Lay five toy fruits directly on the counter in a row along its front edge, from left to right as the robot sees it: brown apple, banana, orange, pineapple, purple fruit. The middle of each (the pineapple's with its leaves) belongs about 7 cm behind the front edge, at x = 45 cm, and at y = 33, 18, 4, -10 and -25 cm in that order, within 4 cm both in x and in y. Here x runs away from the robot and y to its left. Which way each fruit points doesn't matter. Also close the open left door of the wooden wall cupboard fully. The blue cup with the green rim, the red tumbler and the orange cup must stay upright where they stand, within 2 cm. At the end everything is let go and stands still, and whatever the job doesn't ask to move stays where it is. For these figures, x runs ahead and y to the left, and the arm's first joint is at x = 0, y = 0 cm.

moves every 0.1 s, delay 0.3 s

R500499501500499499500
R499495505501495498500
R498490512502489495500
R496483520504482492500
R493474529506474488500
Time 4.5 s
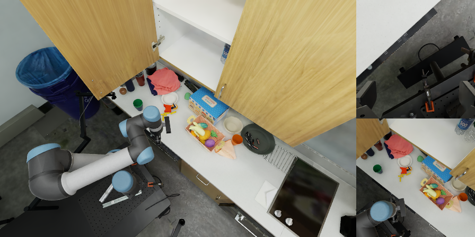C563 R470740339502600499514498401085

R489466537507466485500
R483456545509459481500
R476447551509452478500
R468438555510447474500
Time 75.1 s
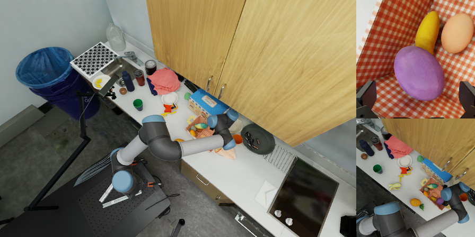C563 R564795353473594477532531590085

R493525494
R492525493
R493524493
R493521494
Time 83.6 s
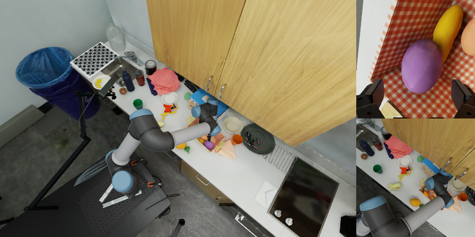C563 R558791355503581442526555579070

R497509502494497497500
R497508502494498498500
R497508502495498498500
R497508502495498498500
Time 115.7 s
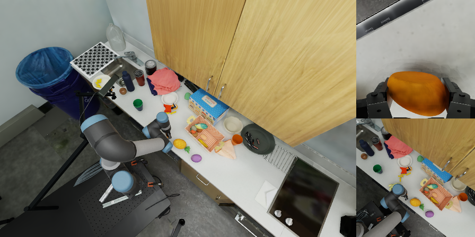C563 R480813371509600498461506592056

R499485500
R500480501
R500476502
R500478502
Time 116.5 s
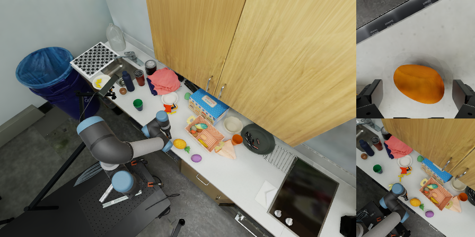C563 R480809371508600497461506592072

R501477501
R502483501
R501488501
R502492501
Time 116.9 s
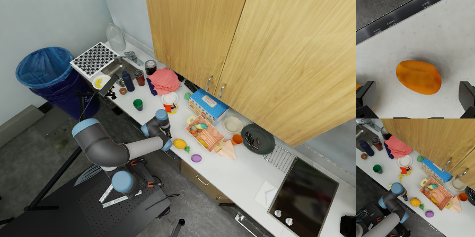C563 R479804371508600497461506592085

R501495501
R502496502
R501497502
R501498501
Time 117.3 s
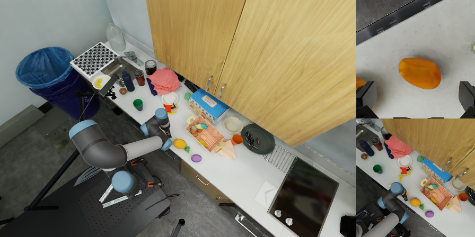C563 R479801371509600497461507592085

hold
hold
hold
hold
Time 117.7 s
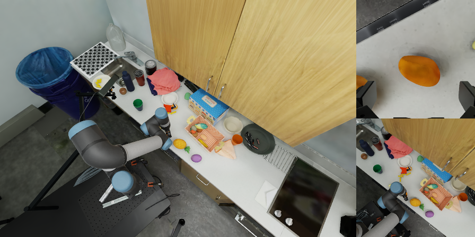C563 R480800371509600497461507592085

R497501519504494501500
R486501570512479501500
R462502636524458501500
R463502627522460501500
R467502602517468500500
R438503632524456499500
R448503601518466499500
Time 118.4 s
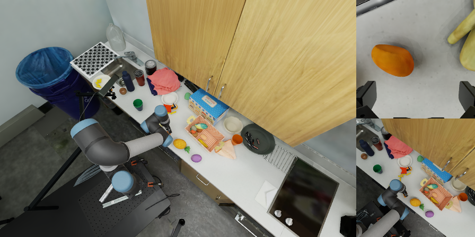C563 R479800380509600503452502588085

R411503638527450499500
R425503608521460499500
R401503618525453499500
R422503585519465499500
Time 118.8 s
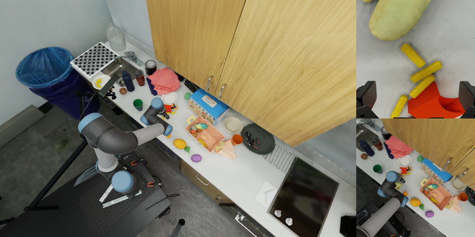C563 R469800411505597524426488566085

R426503572517469499500
R448503547512479499500
R466503529508487500500
R481503516504493500500
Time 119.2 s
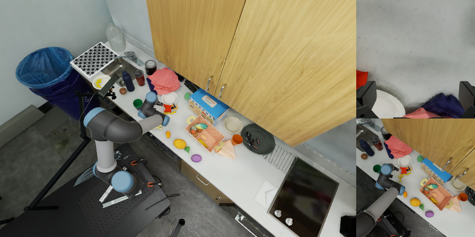C563 R448800442493590544407479529085

R490503508502496500500
R495503504
R497503502
R499503500
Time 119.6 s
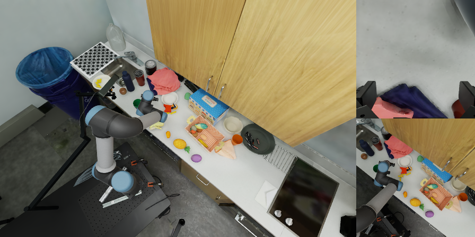C563 R439800451488586550403478514085

R500502500
hold
hold
hold
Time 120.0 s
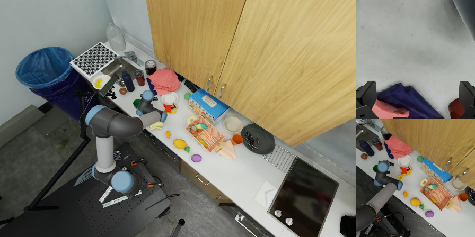C563 R438800452487586550403478512085

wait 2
R494500503499501500500
R475501514499503499500
R445501528499506498500
R411502542499509496500
R379501551501511496500
R397501541501509497500
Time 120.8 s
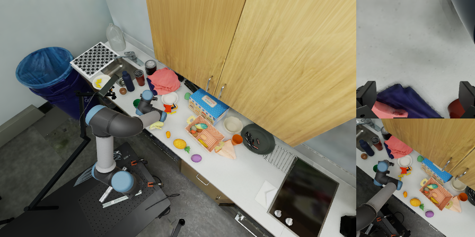C563 R436801453487586550403478513085

R382499539503510497500
R375497533505510498500
R400497524504508498500
R401496519505508499500
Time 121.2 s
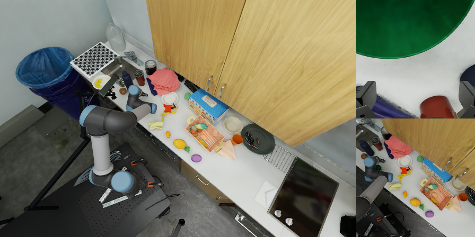C563 R413801464494586550404481521085

R421497513504507500500
R443498508503505500500
R463498505502503500500
R480499502
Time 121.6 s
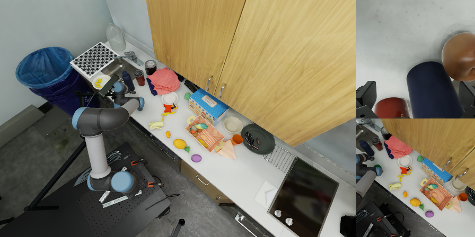C563 R388801472499585553405482527085

R490500501
R495500500
R497500500
hold
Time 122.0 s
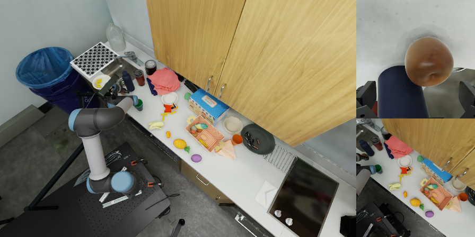C563 R378800474501584554406482530085

hold
hold
hold
hold
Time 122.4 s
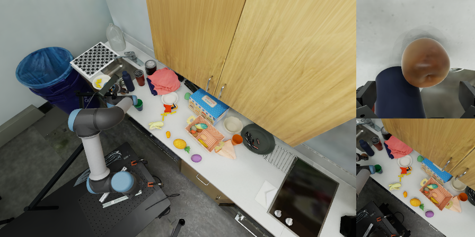C563 R377800474501584555406482530085

R497505501
R494510501
R491515502
R491514501
R492515503
R494515504
R495516506
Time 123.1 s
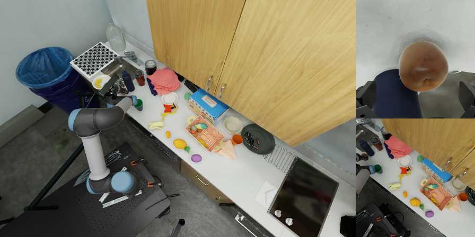C563 R376801474501584555406482530085

R495515506
R496513505
R497512506
R498511506
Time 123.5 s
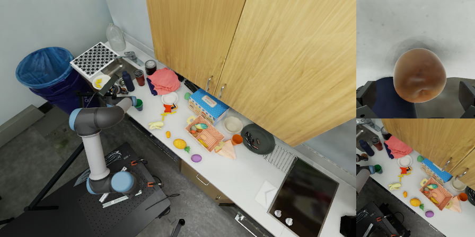C563 R374806475501584555406482530085

R499510506
R500509506
R500509506
R500508505
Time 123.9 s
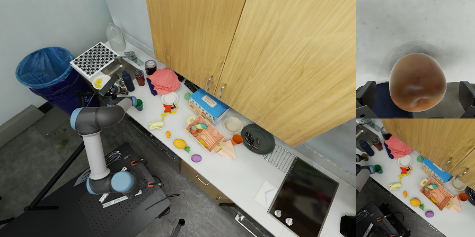C563 R373808476501584555406482530085

R500508505
R500507504
R500505504
R500505503
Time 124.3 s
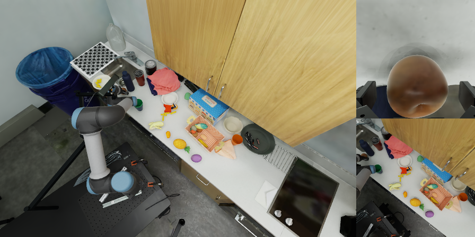C563 R373811478501584555406482530085

R500504503
R500504503
R501504503
R501504503
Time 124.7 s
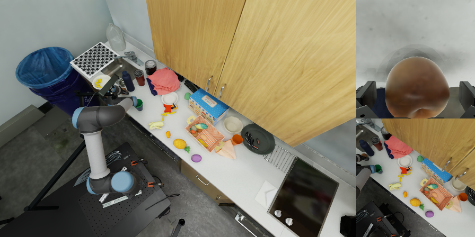C563 R373812479501584555406482530085

R501503502
R501503502
R501503502
R501503502
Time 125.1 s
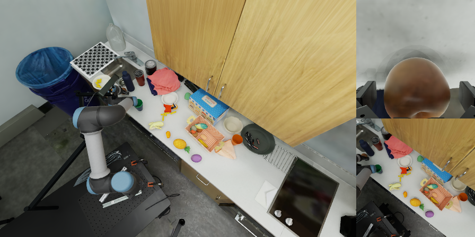C563 R373813479501584555406482530085

R501503502
R501502501
R501502501
R501501501501500500490
